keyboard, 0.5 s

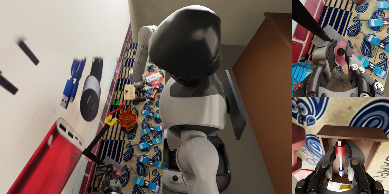R -36 1032 729, 14 99 -2, -99 14 -4, 17. L -160 812 105, -17 67 72, 97 1 23, 14. Camera 1055, 0 82 57, 100 0 0

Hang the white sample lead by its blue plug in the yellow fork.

R> a4 r29 w1 x17 L> a1 f5 x14
